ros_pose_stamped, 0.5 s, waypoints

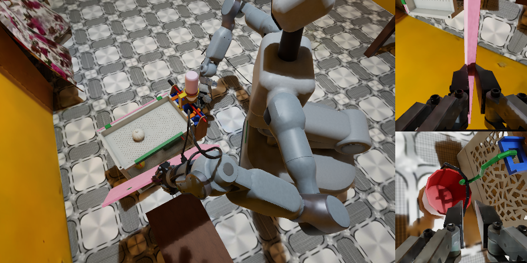R 351 -84 179, 10 70 -71, 75 41 52, 15. L 383 517 684, 62 -9 -78, -55 66 -52, 8. Camera 208 707 1366, 9 -49 -87, -98 -18 0
right_pose: {position: {x: 0.3506, y: -0.0839, z: 0.1791}, orientation: {x: -0.400, y: -0.832, z: -0.366, w: 0.114}}
right_gripper: {position: 0.0149}
left_pose: {position: {x: 0.3833, y: 0.5166, z: 0.6842}, orientation: {x: -0.373, y: 0.866, z: -0.176, w: 0.283}}
left_gripper: {position: 0.0080}

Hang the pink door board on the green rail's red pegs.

right_pose: {position: {x: 0.3507, y: -0.0837, z: 0.1792}, orientation: {x: -0.401, y: -0.832, z: -0.366, w: 0.114}}
right_gripper: {position: 0.0156}
left_pose: {position: {x: 0.3707, y: 0.5300, z: 0.6708}, orientation: {x: -0.388, y: 0.860, z: -0.167, w: 0.286}}
left_gripper: {position: 0.0000}
